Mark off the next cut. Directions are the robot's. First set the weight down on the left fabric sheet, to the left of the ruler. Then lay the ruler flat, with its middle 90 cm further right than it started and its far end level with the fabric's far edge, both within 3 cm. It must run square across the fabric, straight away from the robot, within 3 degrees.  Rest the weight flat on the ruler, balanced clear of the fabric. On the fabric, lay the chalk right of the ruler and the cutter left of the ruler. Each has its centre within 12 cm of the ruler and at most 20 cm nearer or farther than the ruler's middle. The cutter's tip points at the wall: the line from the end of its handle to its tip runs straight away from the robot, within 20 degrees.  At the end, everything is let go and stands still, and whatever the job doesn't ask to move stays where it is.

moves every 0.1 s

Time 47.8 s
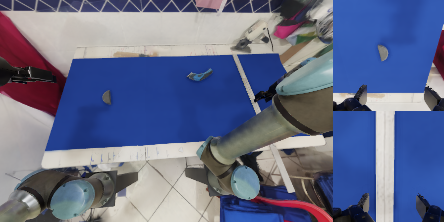C566 R659673348500600499400499491074 L400591313495589546400499491087

R489469519
R495486508
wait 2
R498500503
R491499513
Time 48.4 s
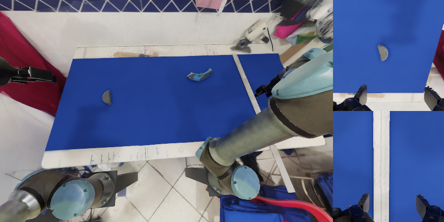C566 R656668352500600499400500491074 L400591313495589546400499491087

R480499529
R466499545500499500500
R452499558
R436499568500498500500
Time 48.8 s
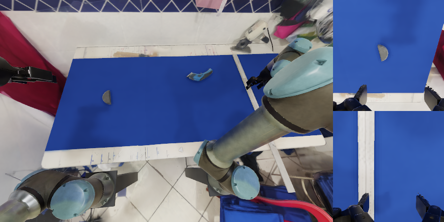C566 R643667369500600499400500490074 L400591313495589546400499491087

R420500575500497500500
R402502577500497500500
R383504576500497500500
R363505571
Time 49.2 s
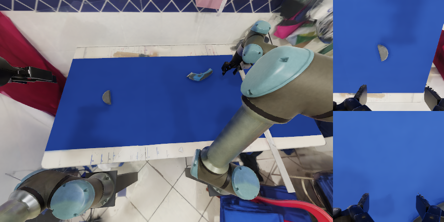C566 R605667396500600499401500487074 L400591313495589546400499491087

R408504543
R398505535500498500500
R373508530500497500500
R386507526
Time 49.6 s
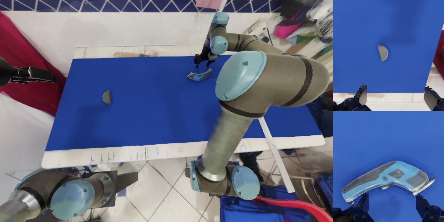C566 R562669410500600499401500484074 L400591313495589546400499491087

R383508513499498500500
R361509503499498500500
R376509501
R378511488500498500500
